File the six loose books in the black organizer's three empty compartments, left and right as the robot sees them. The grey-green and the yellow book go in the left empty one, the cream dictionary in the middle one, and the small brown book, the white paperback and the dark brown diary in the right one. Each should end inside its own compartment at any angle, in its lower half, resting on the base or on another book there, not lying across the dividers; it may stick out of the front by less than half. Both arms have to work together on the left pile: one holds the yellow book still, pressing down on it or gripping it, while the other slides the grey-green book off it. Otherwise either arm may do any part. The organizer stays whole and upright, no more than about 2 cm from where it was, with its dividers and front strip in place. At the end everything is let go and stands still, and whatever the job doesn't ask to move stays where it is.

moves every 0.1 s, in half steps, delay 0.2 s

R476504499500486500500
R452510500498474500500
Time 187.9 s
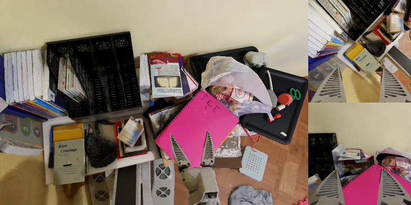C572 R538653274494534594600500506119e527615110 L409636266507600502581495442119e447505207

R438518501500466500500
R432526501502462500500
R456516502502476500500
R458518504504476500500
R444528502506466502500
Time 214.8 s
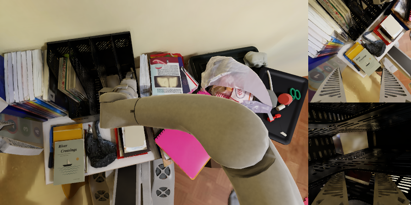C572 R481687337501579561499439579088e542576262 L409636266507600502581495442119e447505207

R502432460
R502416450
R502410446
R500420454504496508532e537434486
R500432460507494516532e563442481
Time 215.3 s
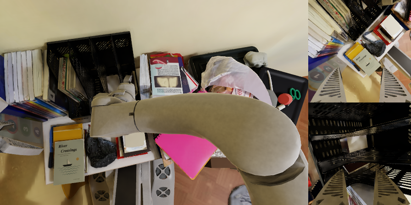C572 R481674326502580560499440580088e546569261 L409636266507600502581495442119e447505207

R496452464511494529517
R494472466510494536500
R496492460508498538500
R494504456506502538500
R492516450504504540500
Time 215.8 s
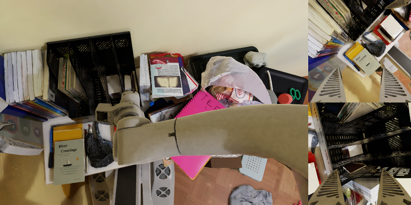C572 R479662315482573566508434575119e564564255 L409636266507600502581495442119e447505207

R492522448502506540500
R493530442500508540500
R493534440500510540500e565600429
R495538434500510538500e560604419
R501544428498510538500
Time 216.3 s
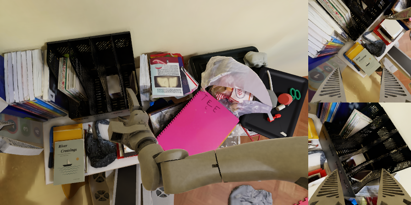C572 R476665304461558571533437570119e584580242 L409636266507600502581495442119e447505207

R505546424496510536500
R505538428496512536500
R504526452497508522500e523556429
R508528452495506520500e524552417
R515534433497508526500
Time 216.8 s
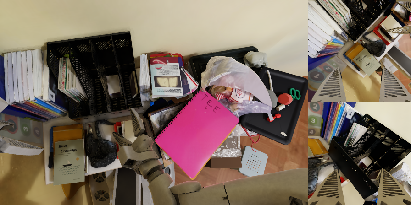C572 R475671288450541576558451565119e596600222 L409636266507600502581495442119e447505207

R515532443495508522500
R516528445495506522500
R521518439499506528500e515520423
R520522447495506522500e513520427
R531534439491506522500
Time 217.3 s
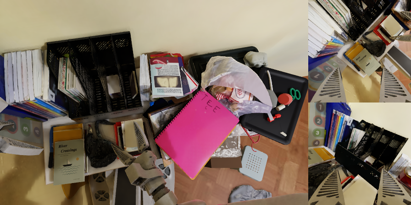C572 R477674274445528579571466562119e599608206 L409636266507600502581495442119e447505207

R533524437495506528500
R528522455495504520500
R526528465495504518500e500516462
R529528473495506520500e496524462
R532540461491506518500
